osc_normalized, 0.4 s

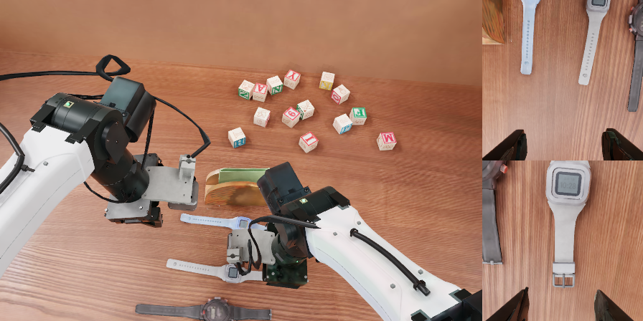R 251 -68 73, -3 18 -98, 100 5 -2, 40. L 292 133 183, 1 -25 -97, -100 -7 1, 44. Camera 40 -17 805, 50 3 -87, 10 -99 2

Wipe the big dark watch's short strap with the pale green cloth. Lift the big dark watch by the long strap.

[0.051, 0.012, 0.021, 0.019, 0.011, 0.003, -0.05, -0.033, -0.004, -0.027, 0.004, 0.002, -0.001, 0.07]
